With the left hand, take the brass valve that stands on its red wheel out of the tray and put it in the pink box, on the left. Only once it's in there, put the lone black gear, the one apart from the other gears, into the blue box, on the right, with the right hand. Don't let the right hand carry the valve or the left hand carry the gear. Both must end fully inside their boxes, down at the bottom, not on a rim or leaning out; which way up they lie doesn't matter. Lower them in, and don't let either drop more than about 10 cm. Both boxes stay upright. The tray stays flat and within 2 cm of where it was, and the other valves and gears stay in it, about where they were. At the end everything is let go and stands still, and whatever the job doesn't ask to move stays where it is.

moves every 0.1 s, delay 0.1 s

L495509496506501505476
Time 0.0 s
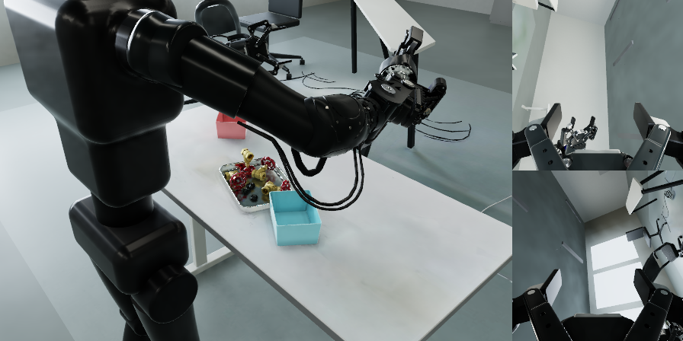C531 R584572508528489595533408480087e526571399 L526585562597478494480405523087e406581548

L490518491511502510476
L487523491513503512485
L487523491514503512500
L487522491514502512500
L487521490514503512500
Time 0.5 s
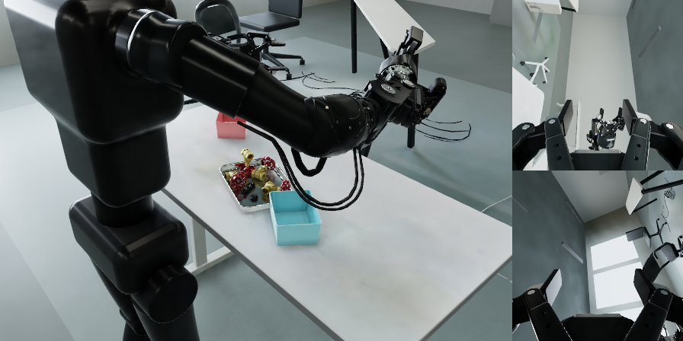C531 R584572508528489595533408480087e526571399 L521594557599498488498400503064e399578552

L486522490514503512500
L487520491514502512500
L487520490514503512500
L487520490514503511500
L487520491514503512500
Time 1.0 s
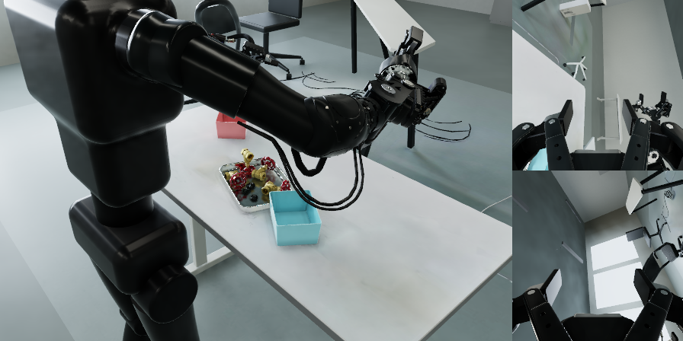C531 R584572508528489595533408480087e526571399 L514605552596523485520405477064e393572555

L487520490514503512500
L488519491514503511500
L488521490513503512500
L488520490514503512500
L488519490514503511500
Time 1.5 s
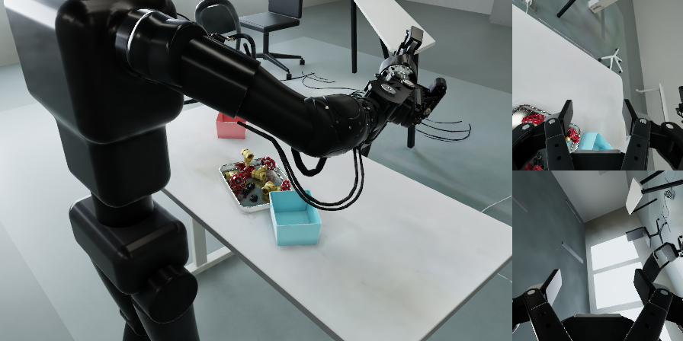C531 R584572508528489595533408480087e526571399 L508617547587547490538420453064e392567557

L488519490514503511500
L488520490514503511500
L489520489513504511500
L490521488513504512500
L491521489513503512500
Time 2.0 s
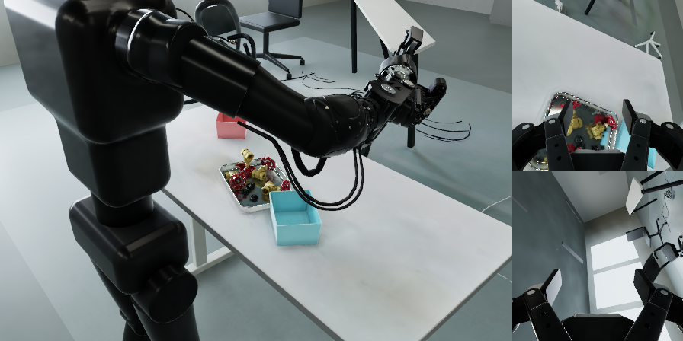C531 R584572508528489595533408480087e526571399 L501628543575567501550445433064e396564557

L492521489513503511500
L493522490514504511500
L494523491513504511500e532492495
L498513493507503506500e525487497
L500511497508502506500
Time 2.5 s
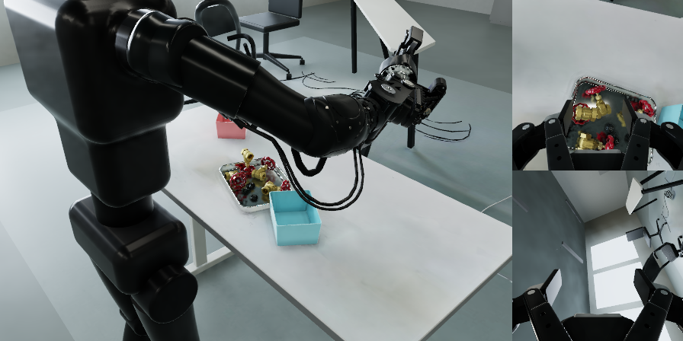C531 R584572508528489595533408480087e526571399 L496640539560579514555472421064e407563556

L499514499509502507500
L499514495508503507500
L500507499505501504500e527480491
L502505500505502503500e522486491
L502506501506502503500
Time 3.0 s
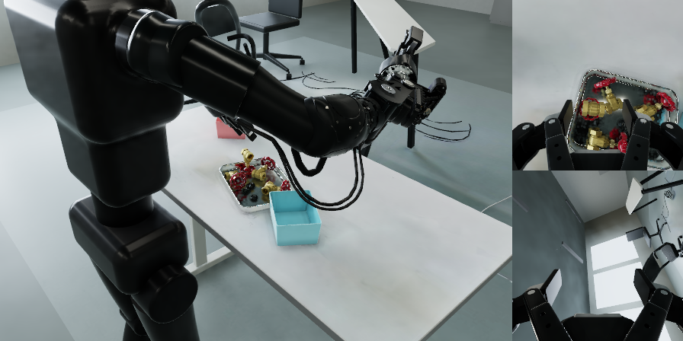C531 R584572508528489595533408480087e526571399 L495646539552582522555487418064e420555552

L501507499505501504500
L500507499504501504500
L501506499505502503500
L500507500504501503500
L500506500504501503500
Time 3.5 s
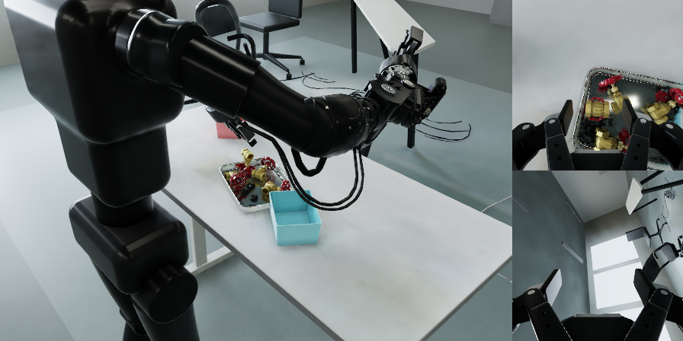C531 R584572508528489595533408480087e526571399 L495649538547584527554497416064e428553548

L501502500e511493492
Le506495496
hold
hold
hold
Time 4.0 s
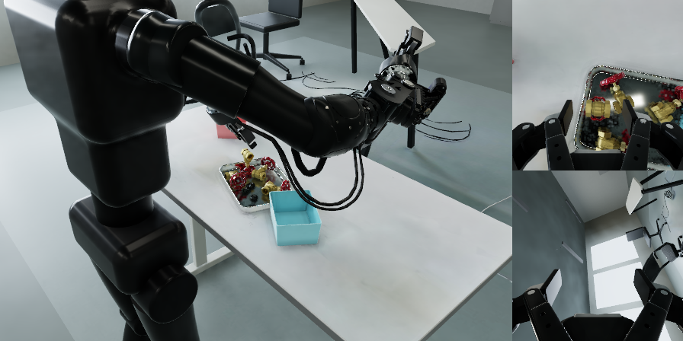C531 R584572508528489595533408480087e526571399 L495650538546584530554501416064e432552545

L500513500
L500526500
L497527499
L497519498e509506491
L498511499e510498492
L501505500
